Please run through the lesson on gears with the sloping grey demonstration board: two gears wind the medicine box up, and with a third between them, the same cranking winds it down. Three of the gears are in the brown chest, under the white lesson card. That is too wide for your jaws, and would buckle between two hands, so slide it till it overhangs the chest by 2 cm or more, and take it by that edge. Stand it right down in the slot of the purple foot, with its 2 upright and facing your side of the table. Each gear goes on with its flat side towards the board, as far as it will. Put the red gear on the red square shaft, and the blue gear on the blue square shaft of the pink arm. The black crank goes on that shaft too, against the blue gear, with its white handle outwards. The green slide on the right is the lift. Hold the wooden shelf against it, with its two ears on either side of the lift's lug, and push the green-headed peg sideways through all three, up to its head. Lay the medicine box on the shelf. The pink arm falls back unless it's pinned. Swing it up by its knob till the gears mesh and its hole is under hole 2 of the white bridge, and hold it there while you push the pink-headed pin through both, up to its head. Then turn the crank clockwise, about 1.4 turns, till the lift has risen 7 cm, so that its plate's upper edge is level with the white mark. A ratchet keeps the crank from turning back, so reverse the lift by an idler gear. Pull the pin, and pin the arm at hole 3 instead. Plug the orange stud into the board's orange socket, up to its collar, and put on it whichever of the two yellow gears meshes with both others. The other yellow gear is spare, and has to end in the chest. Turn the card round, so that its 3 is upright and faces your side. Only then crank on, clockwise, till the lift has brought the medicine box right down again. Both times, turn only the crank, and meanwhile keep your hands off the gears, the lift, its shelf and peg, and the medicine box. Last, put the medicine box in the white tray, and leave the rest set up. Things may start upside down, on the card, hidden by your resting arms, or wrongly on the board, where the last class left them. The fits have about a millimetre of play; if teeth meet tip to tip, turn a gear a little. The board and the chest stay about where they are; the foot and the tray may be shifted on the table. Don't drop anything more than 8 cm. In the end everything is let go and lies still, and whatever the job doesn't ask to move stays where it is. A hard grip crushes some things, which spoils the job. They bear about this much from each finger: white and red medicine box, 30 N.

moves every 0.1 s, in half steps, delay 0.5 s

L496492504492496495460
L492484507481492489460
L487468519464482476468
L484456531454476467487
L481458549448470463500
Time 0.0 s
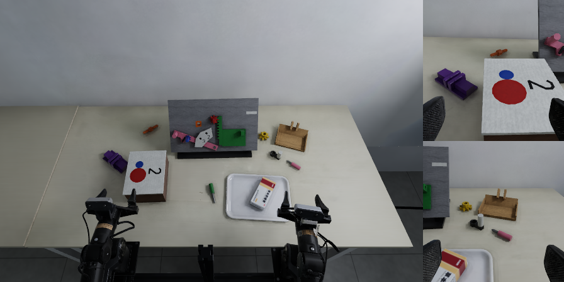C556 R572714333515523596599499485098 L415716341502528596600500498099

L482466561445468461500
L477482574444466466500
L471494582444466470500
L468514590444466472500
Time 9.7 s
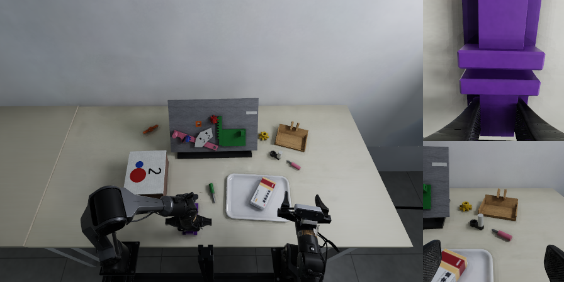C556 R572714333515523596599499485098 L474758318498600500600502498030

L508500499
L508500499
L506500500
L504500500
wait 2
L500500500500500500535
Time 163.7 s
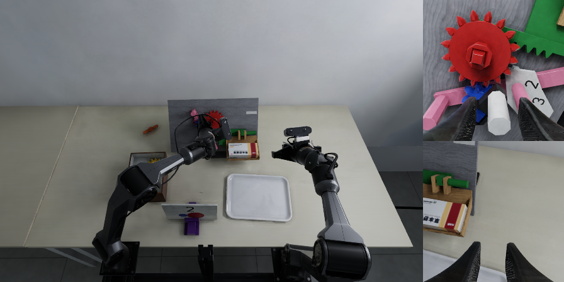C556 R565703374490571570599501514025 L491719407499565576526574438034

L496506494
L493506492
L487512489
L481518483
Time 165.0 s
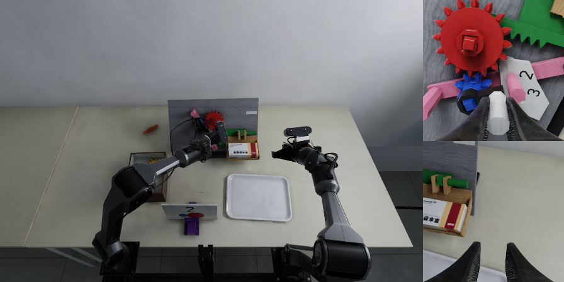C556 R565703374490571570599501514025 L488721405501565576526573437017

L458460535504494502490
L469454540504494500490
L483452541504496500490
L501452540
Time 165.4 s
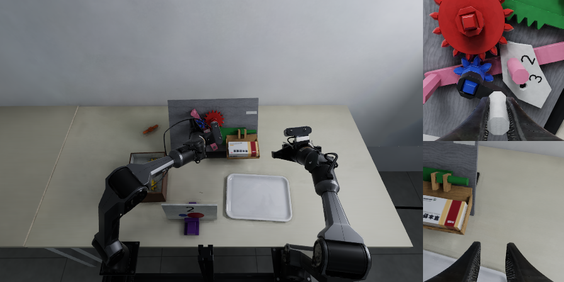C556 R565703374490571570599501514025 L483722404501566575525572436017

L518458533
L533472522
L539480516
L541490507
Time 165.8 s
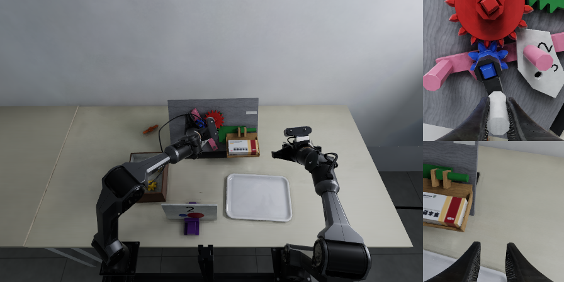C556 R565703374490571570599501514025 L478718407498567574526572436017

L544496503
L546506495
L545512489
L545522481
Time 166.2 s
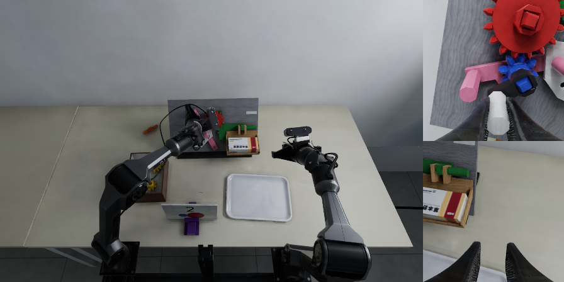C556 R565703374490571570599501514025 L480712413497565576527573437017

L544532475
L538536469500504496490
L534542464
L519548459
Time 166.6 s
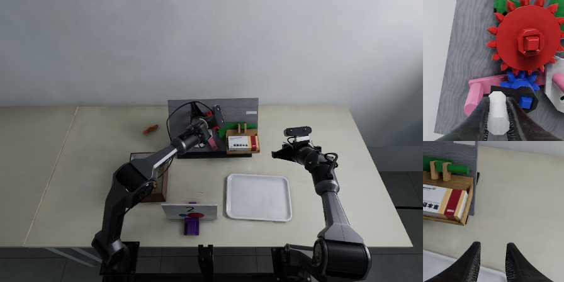C556 R565703374490571570599501514025 L485710414496565576527574438017

L503550460
L486546463
L472538470
L462528476
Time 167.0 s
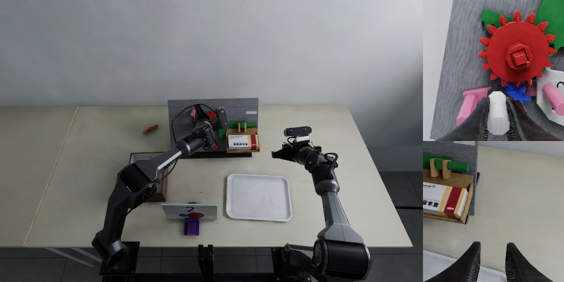C556 R565703374490571570599501514025 L489712413498563577527575440017

L457520483
L453510491
L450502497
L446498499498494504490
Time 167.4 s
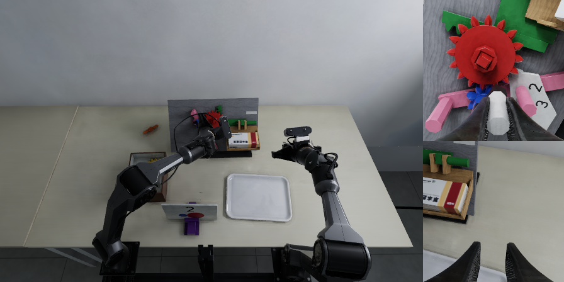C556 R565703374490571570599501514025 L491719406500564576526574438017

L446492505500494504490
L453484511500494502490
L457480515
L463478516
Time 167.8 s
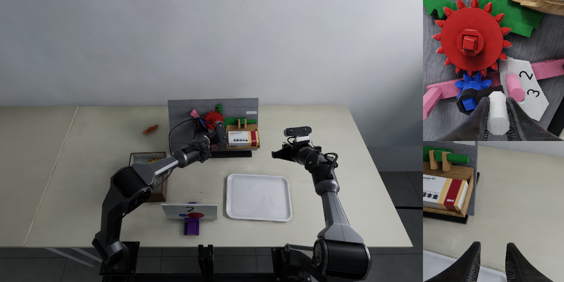C556 R565703374490571570599501514025 L488721405502565576526573437017

L465478518
L469478516504496500490
L473480514504496500490
L477482512504496502490
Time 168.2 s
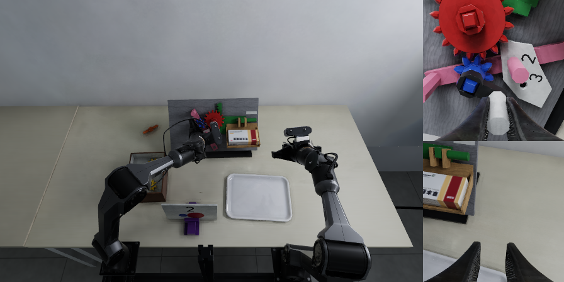C556 R565703374490571570599501514025 L483722404501566575526573436017

L483486509
L485486509
L486488507
L490492505
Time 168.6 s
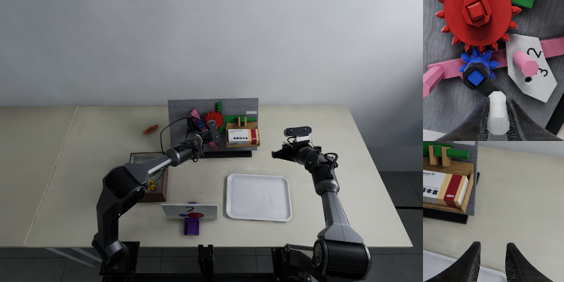C556 R565703374490571570599501514025 L481721405500566575526572436017

L496494502
hold
hold
hold
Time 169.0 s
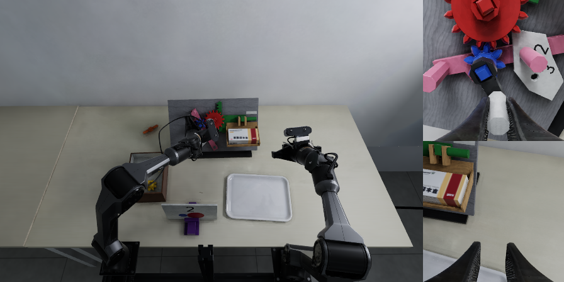C556 R565703374490571570599501514025 L479720406500566575527573437017

hold
L498494504
L496492506
L493486510
L491480517
L493478518
L499482516
L503490510
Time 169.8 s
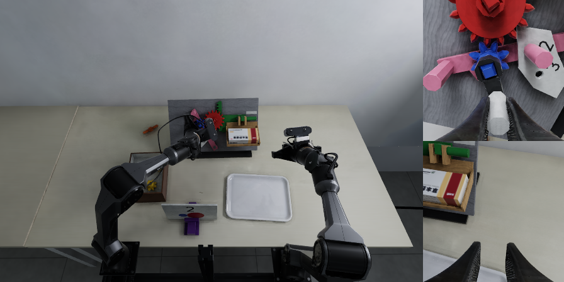C556 R565703374490571570599501514025 L478719406499565576526573437017

L502494506496496498490
L500498504
L500500502
hold
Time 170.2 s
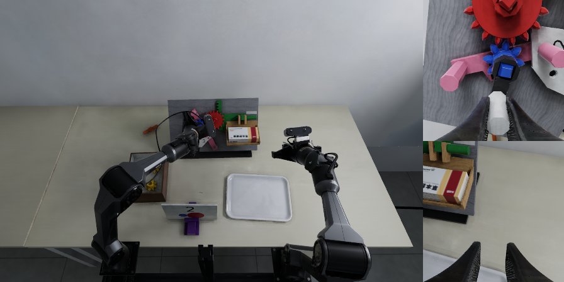C556 R565703374490571570599501514025 L477716409499564577525575438017

hold
L500500500498496498526
L500500500498496498526
L502502500498498498520
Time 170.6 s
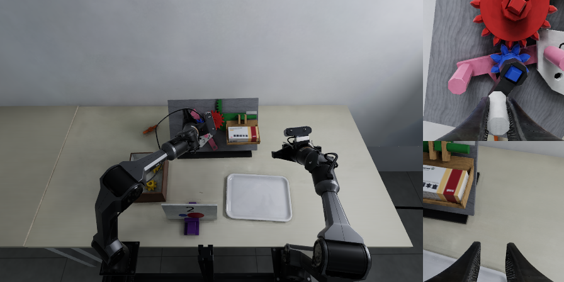C556 R565703374490571570599501514025 L477715410499565576525574438017

L508512493
L509514491
L510512493
L508512493
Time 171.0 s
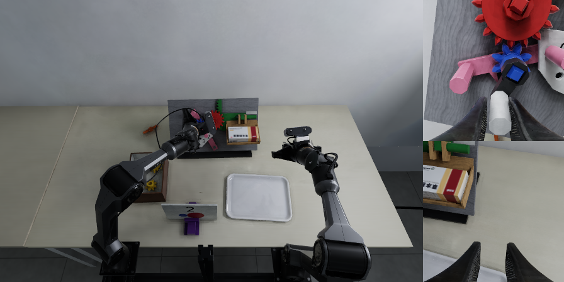C556 R565703374490571570599501514025 L477714411498564576526574438030

R486504499499488488500 L507502488
R472508500498476476500 L507494482
R446516499495452452500 L506474462500498496500
R428520503494432432500 L501454446499494490500
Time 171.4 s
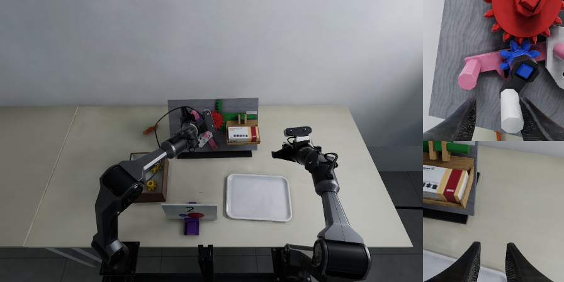C556 R565703374490571570599501514025 L476713411497564576527574439041

R416528505493420420500 L497440452502476468500
R414534510492414414500 L496438466501458450500
R415536512494414414500 L494456496499440430500
R415534516496412414500 L495468520501432420500
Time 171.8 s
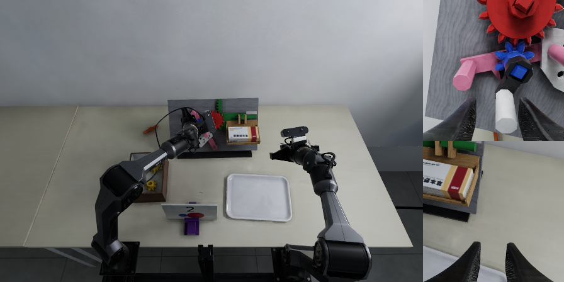C556 R562703374489572569598495521025 L477713410498565576527573438041

R415534520498412414500 L497484544503430416500
R417534521498412414500 L496504562501432416500
R417532523500412414500 L494518561500444434500
R418532527503412416500 L499518550499458450500
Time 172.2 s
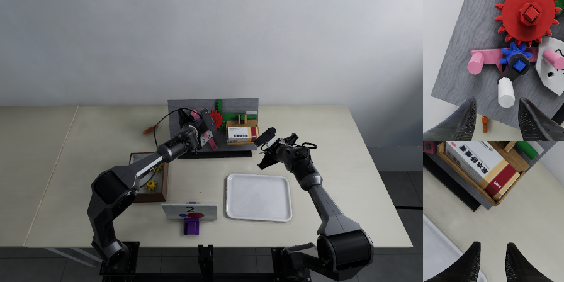C556 R548706375491577563570460559025 L477705404499565576547567443041

R416530531507412415500 L504508532502478470500
R416530533507412415500 L505500516503490484500
R416530537510412413500 L505496508503498492500
R415530542512412413500 L505496508
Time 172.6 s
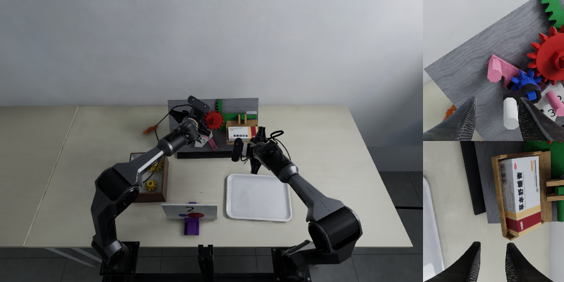C556 R533710378497580559509441580025 L477702410498565576588538470041

R413528546514412413500 L505496508
R411526548517412415500 L502496506
R413526552521414414500 L502498506
R411526554523416414500 L502498504
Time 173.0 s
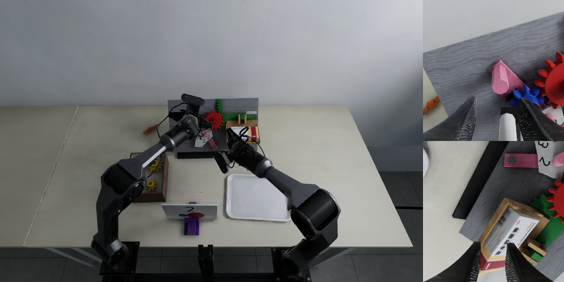C556 R518714383502578562446449566025 L476705415497566575596523483041

R425522547520430431500
R440518536516444445500
R465512520510468467500
R481508509505482482500
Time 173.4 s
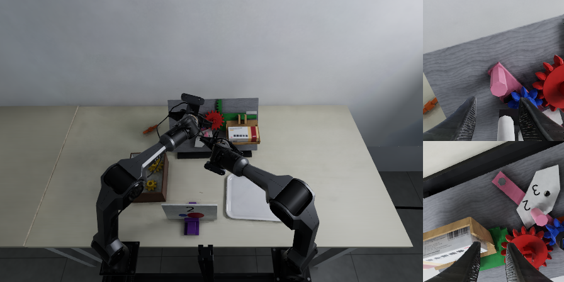C556 R503718390504571570405480525025 L477704415498565576596522483041

R490508505501492492500
R494508502502496494500
R494510500
R494510500
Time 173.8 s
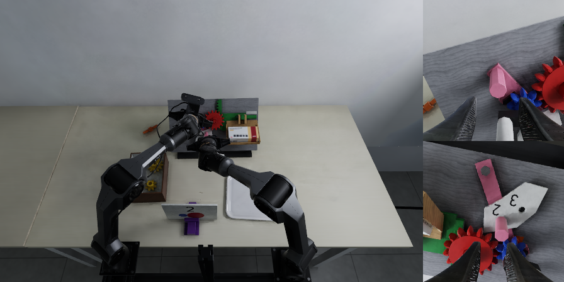C556 R492721397500564577402514489025 L477704415499565576596522483041

R498508500
R498504500
hold
hold
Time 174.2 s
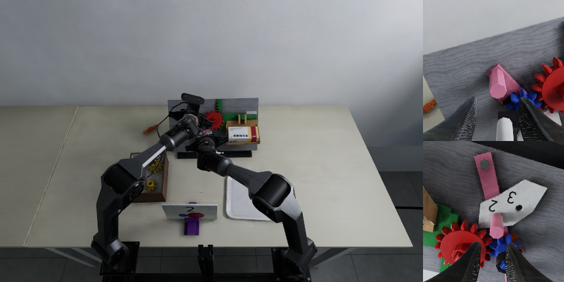C556 R491721398499563578403518485025 L477704415499565576596521483041

hold
hold
hold
R501506510 L501506508
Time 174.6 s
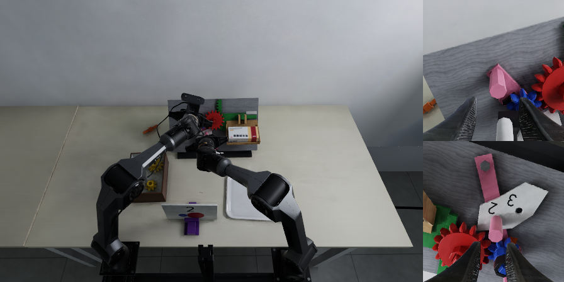C556 R491722398500562578403520484025 L477704415499565576596521483041

R501512520 L501512516
R500526536 L500526530
R501536548 L501534540
R505536552 L501536542
R507534548 L500532538
R506522534 L502520526
R504512524 L503512516
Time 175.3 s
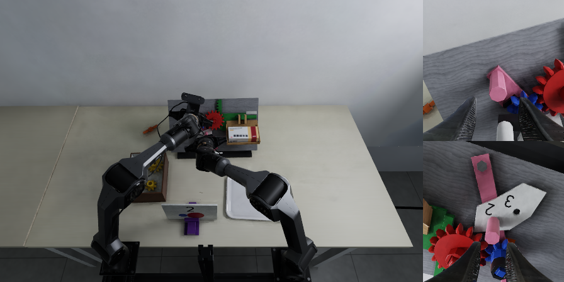C556 R489723400499562578403520484025 L477705417499565576596521483041

R503504514 L503504508
R505500508 L502500504
R506498506
R506498506
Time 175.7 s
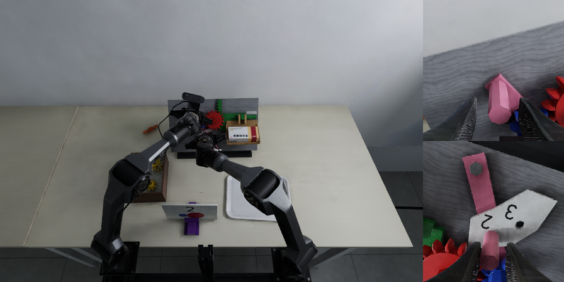C556 R489729407500563578403519484025 L477712424498565576597521484041

R506498506
R506498504
R506500504
R504500502
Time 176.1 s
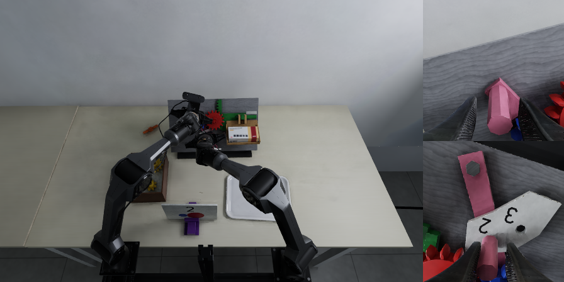C556 R489730408499562578403519484025 L477713425498565576596521484041

hold
hold
hold
R500500498498500500475 L502500498500500498460
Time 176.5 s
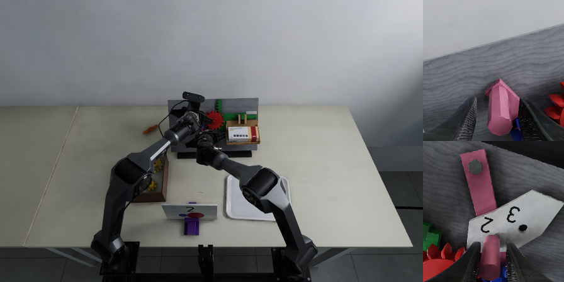C556 R490730409500562578403520484025 L477712425498565576596522484041

R500500500498500500475 L502500498500502500460
R500500500498500502485 L500500498500500500474
R500500500500502502485 L498500498500500500482
R500500498500502502485 L498500498500500500482
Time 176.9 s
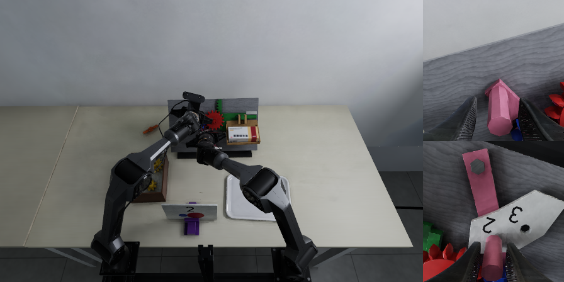C556 R490730409500562578403520484025 L477712425499565576596522483041

L498500498500500500482
R500498494 L500500498
R499496490 L500502498
R499490482 L502502498
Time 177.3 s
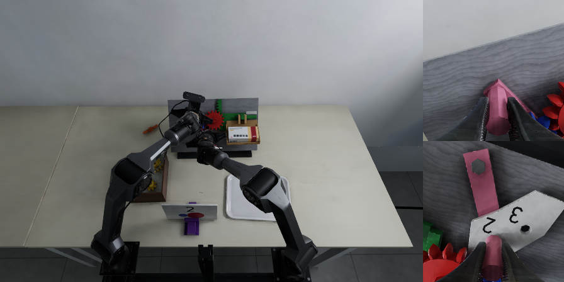C556 R490730409500563578404520483016 L477712425499565576596522483020

R500484474
R502476468
R502472462
R502474466
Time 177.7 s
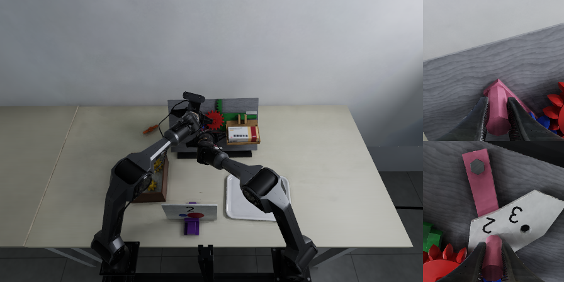C556 R490730409500563578403520484016 L477712425499565576596522483020

R502478470
R499486478 L500500498
R497490484
R493498488498502500490 L488504495500496494490
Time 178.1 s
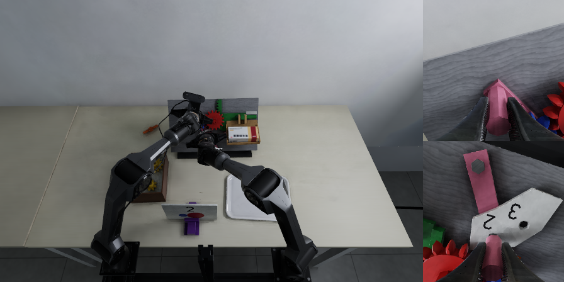C556 R490728407499563578403519483016 L477712425499565576596521483020

R489502489 L479508491499492490490
R485504489 L471514488501486484490
R481504489 L465518484501484480490
R479510487498500498490 L463522482501482478490
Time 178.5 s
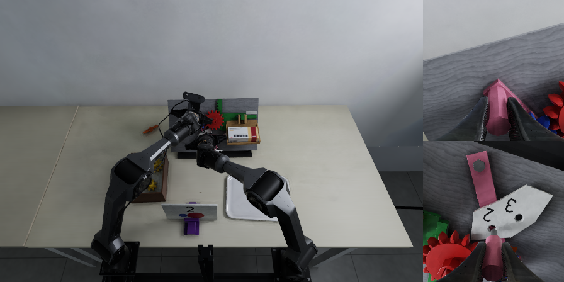C556 R489726403499563578403519483016 L477713425499565576596521483020

R481514487 L461524480501480478490
R483516487498500496490 L463524480500480476490
R483516487 L465526480500480476490
R487512489 L467526478501480478490
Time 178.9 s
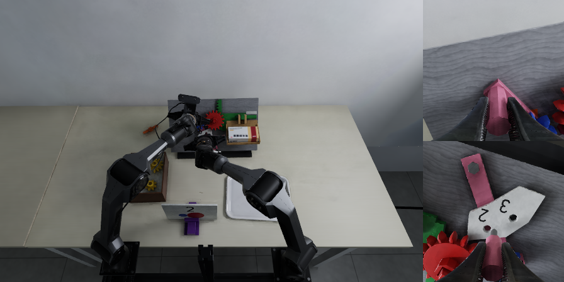C556 R488726402499563578403518483016 L473714424499565576598514489020

R489510491 L469528478501480478490
R494504494 L475522482501484482490
R498502496 L481518487501488486490
L490510493499494492490
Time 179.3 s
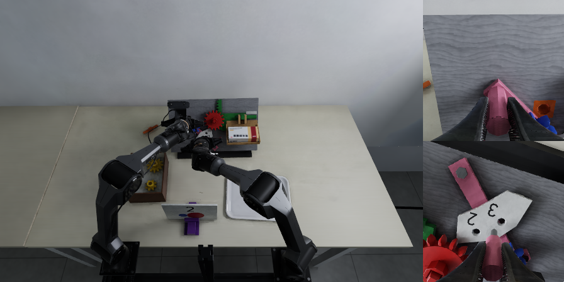C556 R485728400498564577403519482016 L467718420499564576600500501020

L496504498
hold
hold
hold
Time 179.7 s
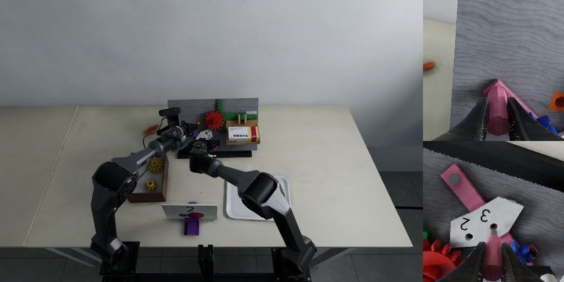C556 R483729399499564576403519482016 L462722417499564577599488511020

hold
hold
hold
hold
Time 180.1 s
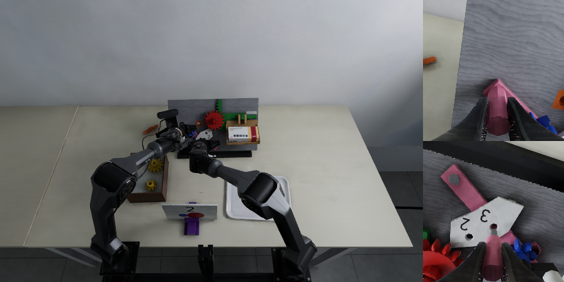C556 R483729399499564576403519483016 L461723416499564577598486513020

R498502504
R498504506
R501506508502498500490
R503506508
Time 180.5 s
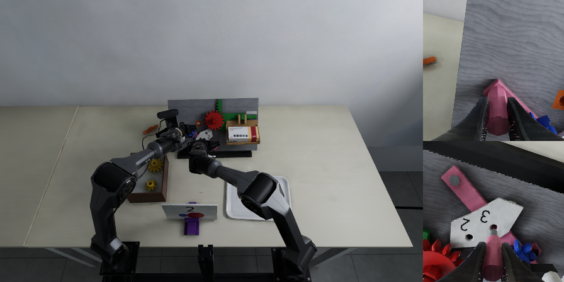C556 R483729399500564577403520483016 L461723416499564577598486513020

R501506508
R501510508
R501510508
R501508508
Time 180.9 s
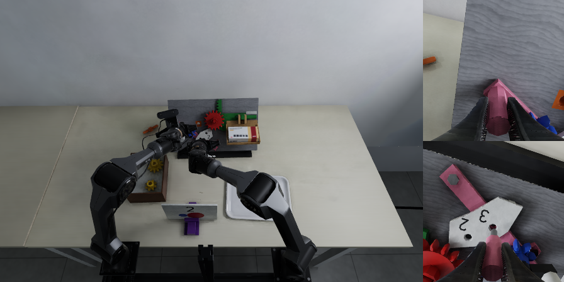C556 R483730399500564577403520483015 L461723416499564577598486513020

R500502506
R500500506
R500500506
R500500506
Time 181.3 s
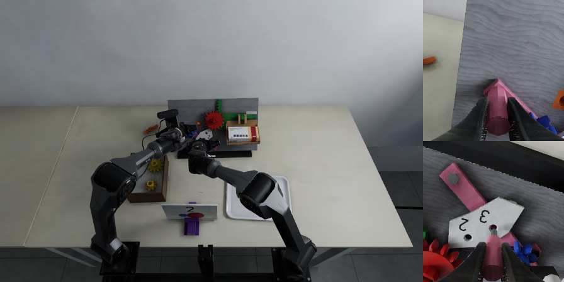C556 R483730400500563577404521483015 L461723416499564576598486513020

hold
hold
hold
hold
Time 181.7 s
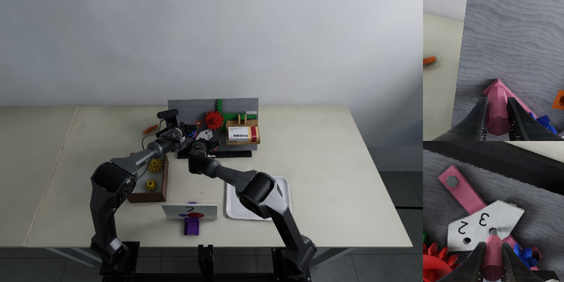C556 R483731400500563577404521483015 L461723416499564576598486513020

hold
hold
R500502502
R501506508502500500490
